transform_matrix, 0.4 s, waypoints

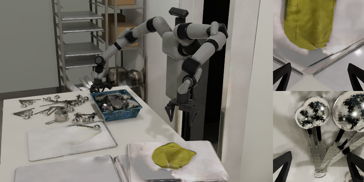R 391 -425 13, 5 -3 -100, 62 78 1, 85. L 249 554 228, 6 6 -100, -62 79 0, 89. Camera 873 1698 840, -32 -88 -34, -94 34 0
right matrix: -0.783 0.621 0.049 0.391 0.620 0.784 -0.032 -0.425 -0.059 0.005 -0.998 0.013; gripper: 0.085
left matrix: -0.784 -0.617 0.064 0.249 -0.614 0.787 0.056 0.554 -0.085 0.004 -0.996 0.228; gripper: 0.089

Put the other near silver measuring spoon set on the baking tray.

right matrix: -0.784 0.619 0.051 0.398 0.618 0.785 -0.040 -0.425 -0.065 0.000 -0.998 0.016; gripper: 0.086
left matrix: -0.785 -0.617 0.064 0.249 -0.614 0.787 0.055 0.554 -0.084 0.004 -0.996 0.228; gripper: 0.090
